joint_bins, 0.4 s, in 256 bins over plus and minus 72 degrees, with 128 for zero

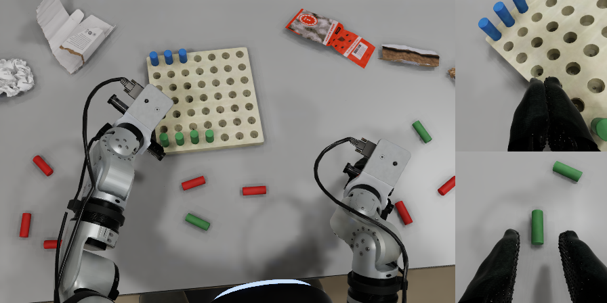R joints 6 -3 -12 -30 43 60 -57, 278 -243 51, 63 -46 -62, -59 -80 -1, 30. L joints -38 25 -30 28 -5 33 -23, 422 108 47, 69 -36 -63, -64 -71 -30, 0. Camera 7 31 963, 34 -4 -94, -11 -99 0

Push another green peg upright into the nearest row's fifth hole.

128 128 128 128 128 128 128 98 128 123 140 129 120 139 134 0
